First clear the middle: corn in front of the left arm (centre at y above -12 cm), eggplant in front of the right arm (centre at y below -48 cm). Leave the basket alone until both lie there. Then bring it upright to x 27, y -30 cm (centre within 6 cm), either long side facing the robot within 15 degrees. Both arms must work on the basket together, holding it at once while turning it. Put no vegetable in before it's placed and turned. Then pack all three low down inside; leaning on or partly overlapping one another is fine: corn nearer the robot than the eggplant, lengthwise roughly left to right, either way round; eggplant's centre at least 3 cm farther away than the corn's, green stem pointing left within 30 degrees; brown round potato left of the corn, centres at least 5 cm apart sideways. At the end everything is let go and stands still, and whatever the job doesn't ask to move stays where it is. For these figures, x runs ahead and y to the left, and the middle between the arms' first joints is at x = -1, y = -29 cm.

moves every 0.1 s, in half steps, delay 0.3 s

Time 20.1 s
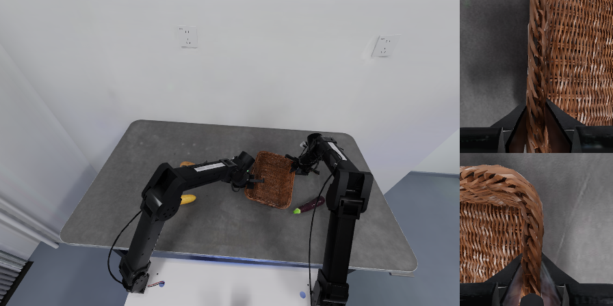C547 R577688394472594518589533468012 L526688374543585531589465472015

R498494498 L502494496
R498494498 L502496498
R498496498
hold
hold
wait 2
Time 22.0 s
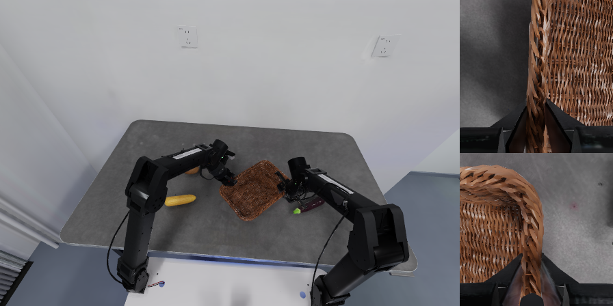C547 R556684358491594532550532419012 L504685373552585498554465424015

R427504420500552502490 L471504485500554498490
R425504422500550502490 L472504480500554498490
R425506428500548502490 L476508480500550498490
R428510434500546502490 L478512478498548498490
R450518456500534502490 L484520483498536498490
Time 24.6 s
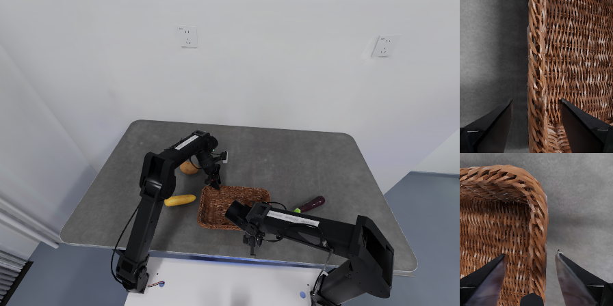C547 R526683326510594532492533406046 L489684373541585468497466406049

R623476549478470496519 L358472460534484549521
R621486550476462498514 L360482462538482549510
R619490554476460500521 L387486470531486537505
R616490558476458502515 L412488482524490526500
R618494558478458504509 L453494496515496515500
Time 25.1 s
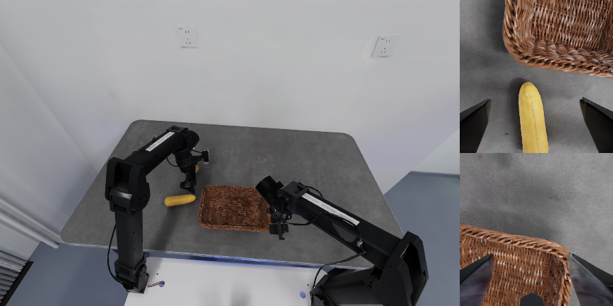C547 R552674336509597521504520402071 L459674363512599489515487402087

R618494558478458506500 L482496504509498507500
R616494558480460506500 L497498506
R614496558482464506500 L496498504
R588498544488472505500 L496496504
R565498532492478505500 L496496504
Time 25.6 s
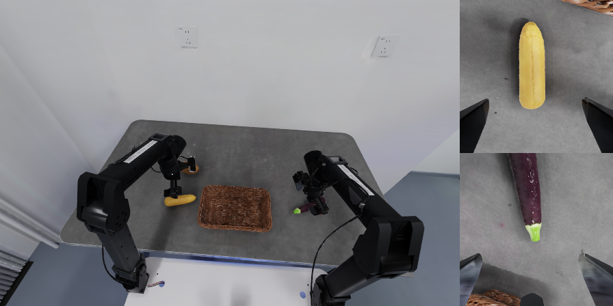C547 R583673351504600504530503405087 L448672360502600498521498402087

R528496518496486504500 L498498502
R507498505498494504500
R494496503
R496498504
R496498504
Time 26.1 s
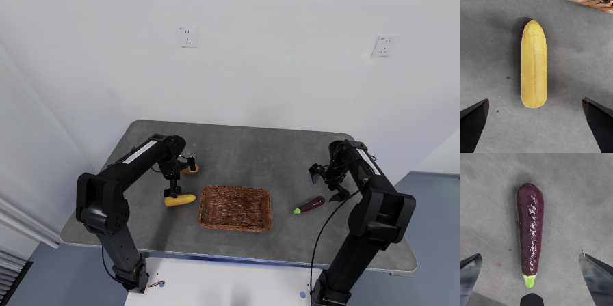C547 R597673358502600498542497409087 L448672360501600500521500402087

R496498504
R498498504
hold
hold
hold
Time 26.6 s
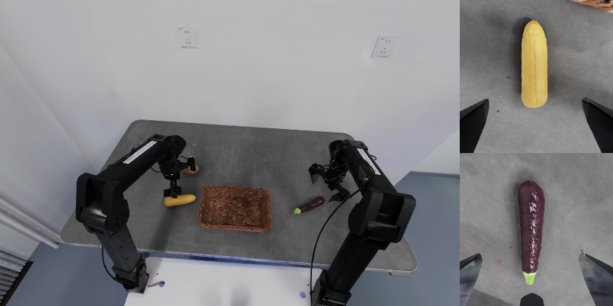C547 R597673358501600498543498410087 L448672361501600500521500402087

hold
R490528495500500500486 L500530502500500500489
R481558492500502500486 L502560502500498500489
R482590496502502500487 L502590504500496500490
R488606503506504499493 L503606506502496500495
R497588508506504497500 L503588508
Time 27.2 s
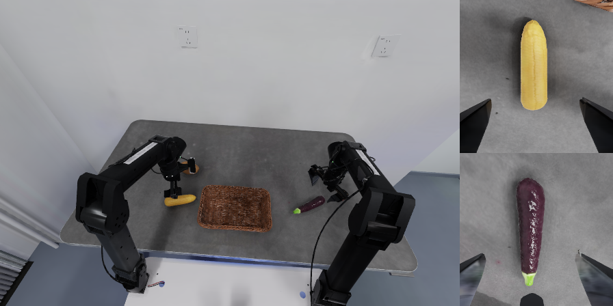C547 R595678356500600496543496410074 L448677360501600499521499402078

R499564510 L503564510
R501540510504502500481 L503538510504500498481
R500528504502500500481 L503528506502500500481
R500516502502500500460 L500516504502500500460
R500508502502500500460 L500508502500500500460
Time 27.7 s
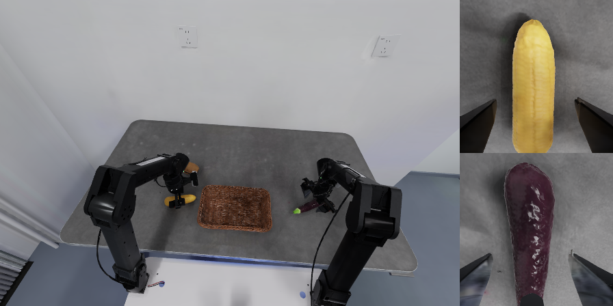C547 R593697356500600498542498409059 L448696360501600500523499403064

R500504500500500500465 L500502500500500500460
R500504500500500500468 L500502500498500500463
R500478500500500500469 L500478500498500500463
R500454500500500500469 L500452500500500500463
R500434498 L500436498
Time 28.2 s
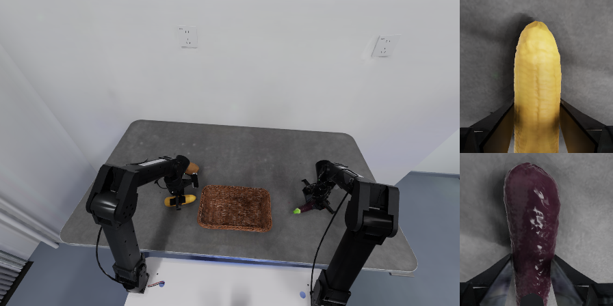C547 R593698357500600498542498409031 L448698360501600500523500403038

R500432496 L500434496
R499460494 L497462494
R499484494 L497486494
R500498496 L498498496
hold
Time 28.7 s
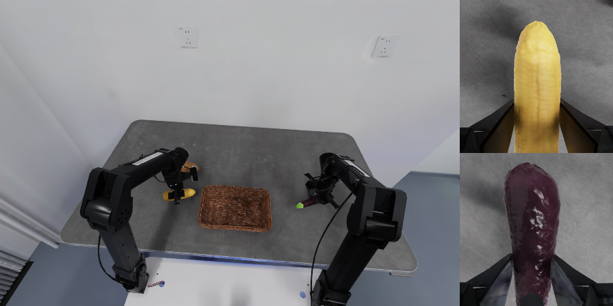C547 R594687357500600499541499409031 L449686361501600502523501403038

hold
hold
hold
hold
L512478497498502500490
L522454494498504500490
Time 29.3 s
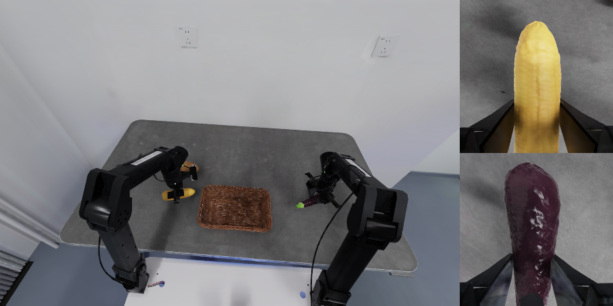C547 R593687357500600498542498409031 L448685361501600501523500403038

L564444478500508500490
L599446465500510500490
L625464457498512498490
L629480457498512500490
L633498456496512500490
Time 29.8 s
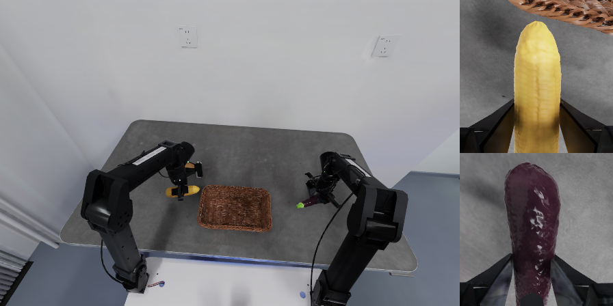C547 R593686357500600498542498409031 L460676358501600501516501401038

L633504458498512500490
L631512460498510500490
L631518458500510500490
L627530461500510500490
L623538463500510500490
